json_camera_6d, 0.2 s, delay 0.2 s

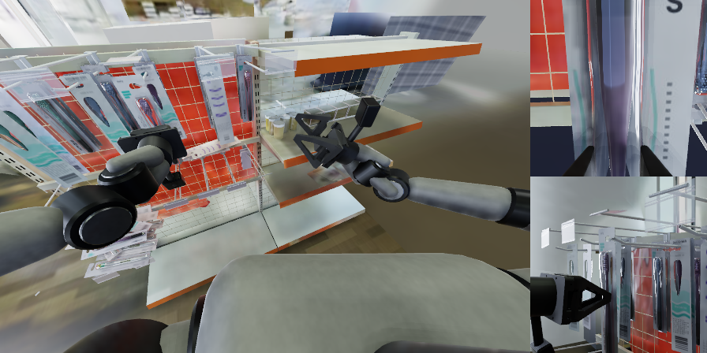R 76 -106 343, -90 -40 -19, 16 -71 69, 89. L -259 -107 383, -42 -58 70, -90 30 -30, 19. Base. Camera 1244, 0 -69 -72
{"right": {"position": [0.076, -0.106, 0.343], "rotation": [0.409, -0.587, -0.699, 0.163, -0.707, 0.688], "gripper": 0.089}, "left": {"position": [-0.259, -0.107, 0.383], "rotation": [0.039, 0.759, 0.650, -0.905, 0.303, -0.299], "gripper": 0.019}, "base": [0.000, 0.000, 0.000]}

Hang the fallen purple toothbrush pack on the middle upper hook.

{"right": {"position": [0.076, -0.106, 0.343], "rotation": [0.409, -0.587, -0.699, 0.163, -0.707, 0.688], "gripper": 0.089}, "left": {"position": [-0.264, -0.115, 0.390], "rotation": [0.035, 0.760, 0.648, -0.903, 0.302, -0.306], "gripper": 0.014}, "base": [0.000, 0.000, 0.000]}
